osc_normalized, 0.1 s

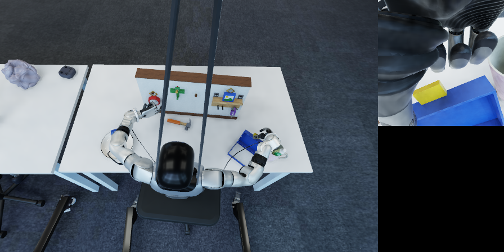R 292 -389 137, 40 69 -60, 73 -64 -24, 57, tips -36 60 134, -34 132 130, -32 75 77, -47 78 73, -57 81 60. L 423 198 148, 91 7 -42, 5 -100 -5, 76, tips 6 54 136, 2 147 128, 14 81 76, 29 84 75, 42 84 66. Camera -196 -47 1057, 48 3 -88, 9 -100 2

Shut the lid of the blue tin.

[-0.001, 0.002, -0.002, 0.000, 0.000, 0.000, -0.42, 0.000, 0.000, 0.000, 0.000, 0.000, 0.000, 0.000, 0.000, 0.000, 0.000, 0.000, 0.000, 0.000, 0.000, 0.000, 0.000, 0.000, 0.000, 0.000, 0.000, 0.000, -0.88, 0.000, 0.000, 0.000, 0.000, 0.000, 0.000, 0.000, 0.000, 0.000, 0.000, 0.000, 0.000, 0.000, 0.000, 0.000]
